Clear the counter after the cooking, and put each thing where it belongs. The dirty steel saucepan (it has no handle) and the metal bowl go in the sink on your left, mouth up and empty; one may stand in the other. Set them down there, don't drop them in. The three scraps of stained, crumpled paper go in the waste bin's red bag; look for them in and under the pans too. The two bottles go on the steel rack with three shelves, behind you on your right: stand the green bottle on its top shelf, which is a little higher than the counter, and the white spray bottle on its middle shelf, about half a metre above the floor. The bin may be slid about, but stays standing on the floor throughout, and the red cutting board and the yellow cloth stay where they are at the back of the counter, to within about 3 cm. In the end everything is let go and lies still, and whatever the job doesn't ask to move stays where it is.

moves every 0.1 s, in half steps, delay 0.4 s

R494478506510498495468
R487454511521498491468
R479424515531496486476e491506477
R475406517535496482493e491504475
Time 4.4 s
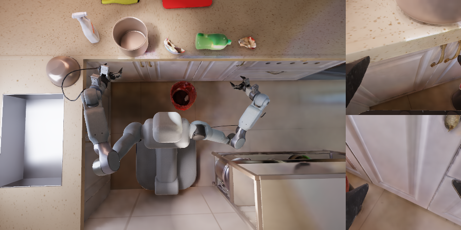C585 R643855353459560569587501550102e633839226 L422777351523557579596498473102e426728204

R469402510535496480500
R466398506537496480500
R462392502535496478500
R460388500533496476500e492508492
R456384496534496472500e496502494
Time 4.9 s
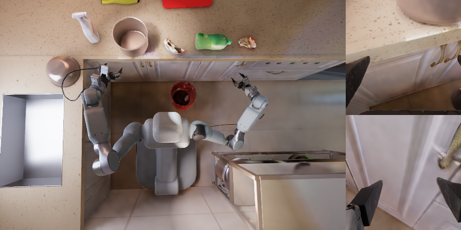C585 R639840356463548580584481550070e631841223 L422777351523557579596498473102e426728204

R453390489530496470500
R450392491524496467500
R450388495522496465500
R448388505518496461500
R449392511512496459500
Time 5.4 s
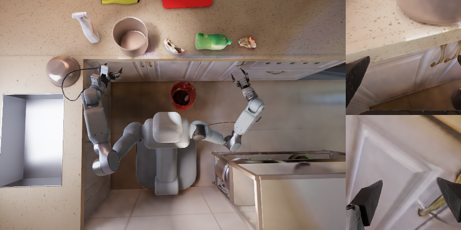C585 R629814357468530590575450543070e629844222 L422777351523557579596498473102e426728204

R453400519506496458500
R459408522500498458500
R463418524496500460500
R464424526494500460500
R468436528490500461500
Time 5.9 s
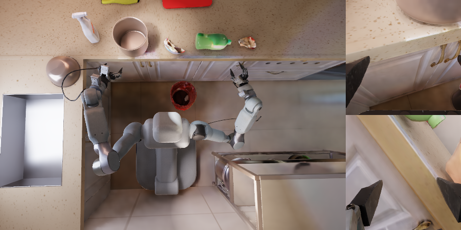C585 R616786359475528593550422537070e636832230 L422777351523557579596498473102e426728204

R468444528488500461500
R473450524488502463500
R477452523488504463500
R483460515492506471500
R487466509493504478500
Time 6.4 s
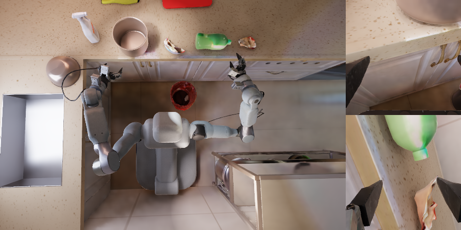C585 R608770364486540590522412542070e643809243 L422777351523557579596498473102e426728204

R496480504497502490500
R498490502
hold
hold
hold
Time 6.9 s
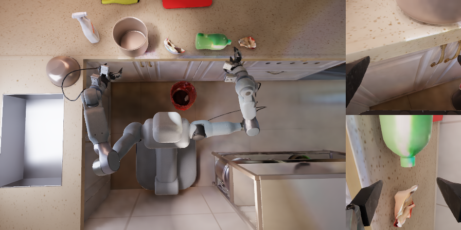C585 R604762369501550587501413550070e642789254 L422777351523557579596498473102e426728204

R501516524
R497534550
R497544550
R497542548
R497536548
R499538544
R500530536
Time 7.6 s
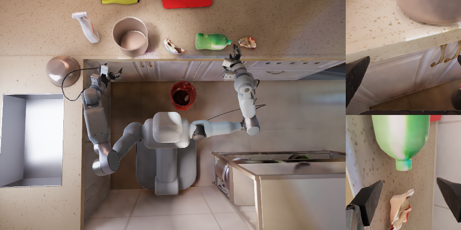C585 R604764374501549587501413549070e642788256 L422777351523557579596498473102e426728204

R499522526
R499520522
R499518520
R499516518e498488500
R499514516e498486498
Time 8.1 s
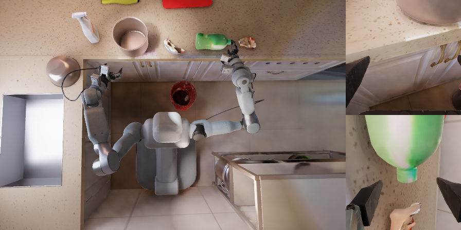C585 R603770384501549587501413549070e642787258 L422777351523557579596498473102e426728204

R501510514
R501508514
R499510514
R499510510
R500508504498500500460
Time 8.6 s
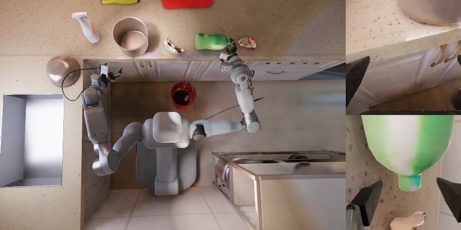C585 R603773388501550587501413550070e641785258 L422777351523557579596498473102e426728204

R498504502498500500460
R498506502500500500460
R498506502500500498460
R500504502500500498470
R500504500498500500470
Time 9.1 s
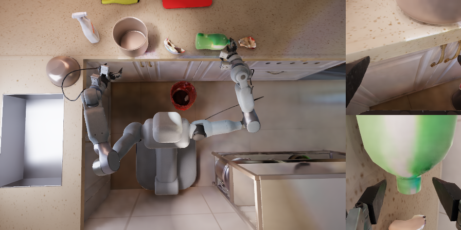C585 R603774390501550587501413550051e641785259 L422777351523557579596498473102e426728204

R500504500498500500470
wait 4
R494480504501498486490
R488458505504496472490
R476432507506494464490
R470424504508494462490
R464420504508492460490
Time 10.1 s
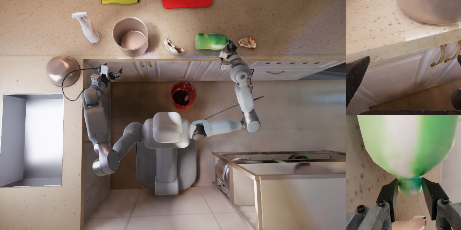C585 R603774390502550587499413550031e641784260 L422777351523557579596498473102e426728204

R462422504508492460490
R456424501508494460490
R452426501508494462490e468430504
R446428499508494462490e464430498
R446430497510494461490
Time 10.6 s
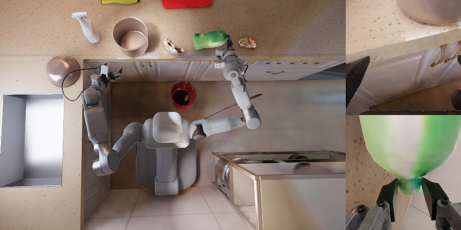C585 R597760392513544589469417546031e636772265 L422777351523557579596498473102e426728204

R442434497510492461490
R438440494508492462490
R436446492508494462490e456438492
R432450492508494462490e453436485
R430454492508494460490
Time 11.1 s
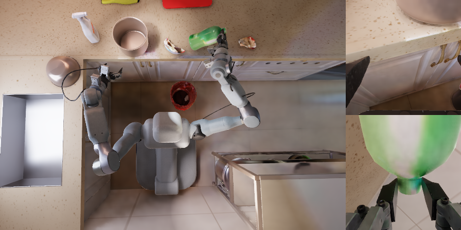C585 R584745393523533592436434539031e627755267 L422777351523557579596498473102e426728204

R430460492508492462490
R428466490508492462490
R427470488508492462490e447448483
R425474488508494462490e441444477
R427476486508494462490
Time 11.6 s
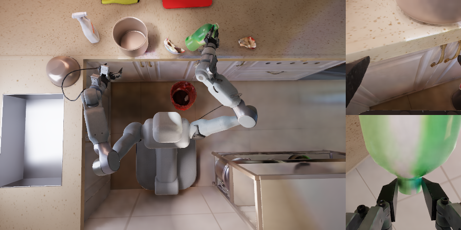C585 R568736392527520594416458533031e615742267 L422777351523557579596498473102e426728204

R455480489505496478490
R457464490505494480490
R445444489508494472490
R443428487509494474490e448462471
R457422488509496482490e454466467
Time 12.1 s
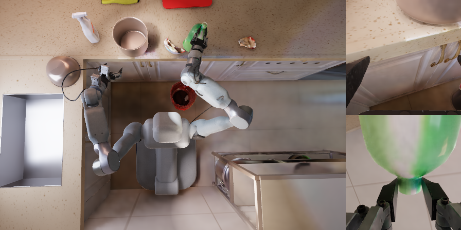C585 R553732390527509596406482528031e604732265 L422777351523557579596498473102e426728204

R483440489509498490490
R494464494506498498490
R498480494
R498480494
R498478494
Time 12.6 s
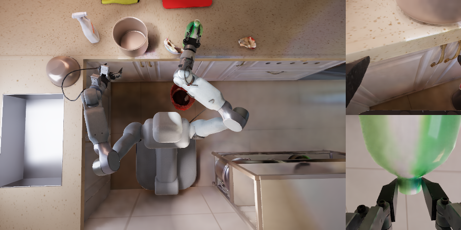C585 R542723389524501597403501524031e595726262 L422777351523557579596498473102e426728204

R498478494
R498482496
R496488496
R496492498
R496494498
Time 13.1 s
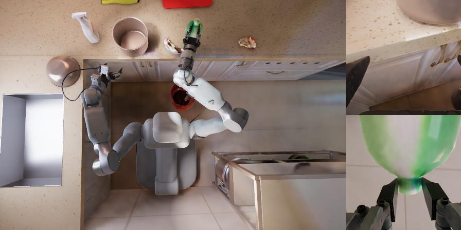C585 R542722389524501597403501524031e595725262 L422777351523557579596498473102e426728204

R498496500
hold
hold
hold
hold
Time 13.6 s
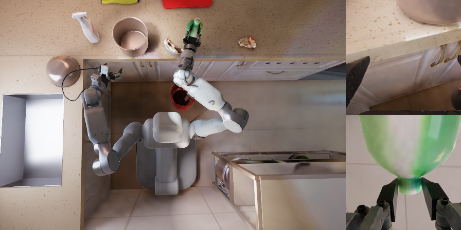C585 R542721388524500597403500524031e595725261 L422777351523557579596498473102e426728204

R521492481500508500490
R544482462500514500490
R544480462500512498490
R548484463500512498490e497492452
R554490459500516498490e491490443
R561482453500518498490
R559482453500518498490
R561484455500518498490e487494441
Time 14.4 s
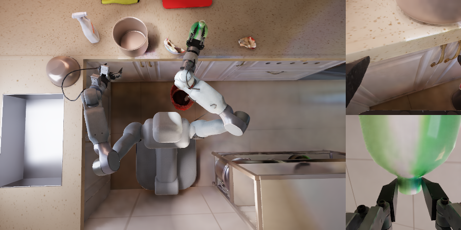C585 R549717381531500595405500531030e596725255 L422777351523557579596498473102e426728204

R559486455500518498490e480492433
R561482451500518498490
R563482451500518498490
R561486453500518500490e479498439
R559488453498516500490e468496430
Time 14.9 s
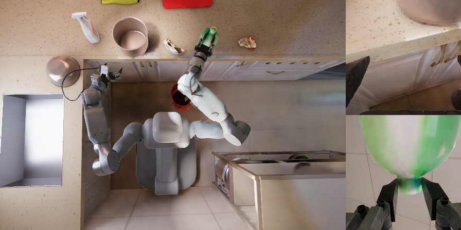C585 R561712371543499590410500543030e595724243 L422777351523557579596498473102e426728204

R561482447500518498490
R563482448500518498490
R559488451500518498490e471504444
R559490451500518500490e461502438
R559486445500518498490
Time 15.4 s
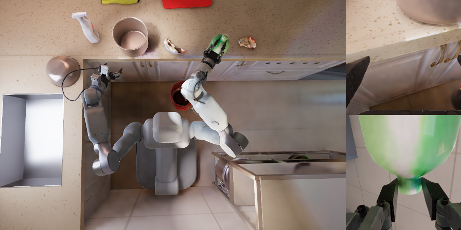C585 R575707359555498584416500555030e591723229 L422777351523557579596498473102e426728204

R561486445500518500490
R559490445500518500490e471508452
R557490449500518500490e463508450
R557486443502518500490
R559490443500518500490
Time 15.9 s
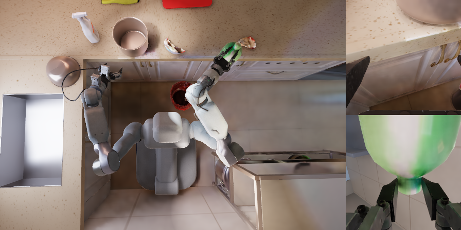C585 R588702346566496575425501566030e586725217 L422777351523557579596498473102e426728204

R557490443500518500490e474512462
R557492445500518500490e468512460
R555492441500518500490
R555492441500518502490
R553492441502518500490
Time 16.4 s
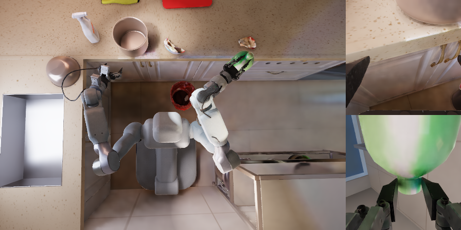C585 R600698333575495566434500575030e582728207 L422777351523557579596498473102e426728204

R553492441502518500490e476512471
R553494441500518500490e472512470
R553494441500518502490
R553492441500518502490
R552490439500518500490
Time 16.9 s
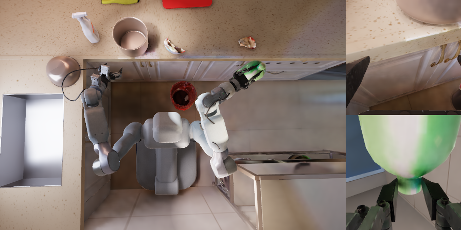C585 R614694317584494553446498584030e578731199 L422777351523557579596498473102e426728204

R552492439502518500490
R552494437502518502490e475512477
R550494439500516502490e473510478
R550492437500516502490
R552494437500518502490
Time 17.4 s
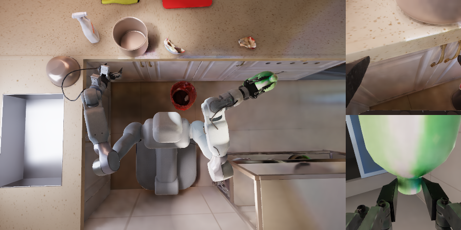C585 R624692304590494543457497590030e575734194 L422777351523557579596498473102e426728204

R550494437500518500490
R548494437502518500490
R548496435502518502490e481508487
R548498437500516502490e477506489
R548494435500518502490
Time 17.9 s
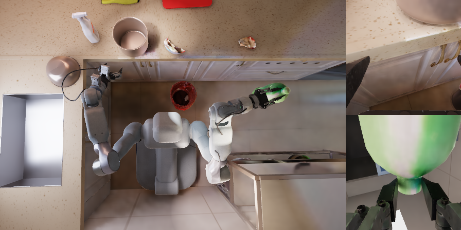C585 R636689288595494529470495595030e572737189 L422777351523557579596498473102e426728204

R548496435500518502490
R546496436500518502490
R546498436500516502490
R546498436500516502490
R546500436502516504490e484502495
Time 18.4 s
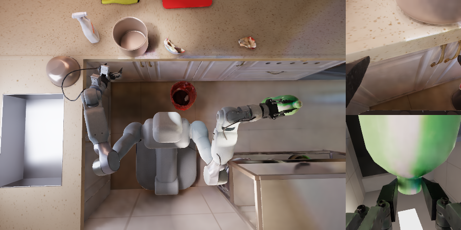C585 R646687274598494517482494598030e570740186 L422777351523557579596498473102e426728204

R546500436500518504490e482498497
R544496434500518502490
R544498436500518502490
R544500436500516502490
R544502436500516502490
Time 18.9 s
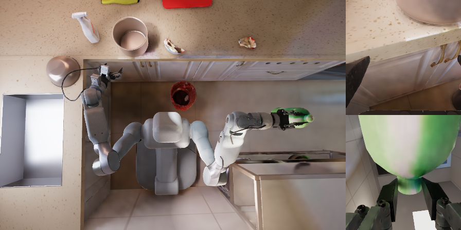C585 R657685259600495504495492600030e570741184 L422777351523557579596498473102e426728204

R542502436500516504490e488498501
R542502438500516504490e486494503
R540498434498518502490
R542500438498516502490
R541502440500516504490
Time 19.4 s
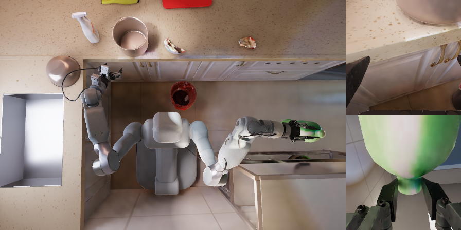C585 R667684242599495490509491599030e570742183 L422777351523557579596498473102e426728204

R542504438500516504490e498492508
R540500436498516502490e495490510
R538500438498516502490
R538500438498518504490
R539502442498516504490
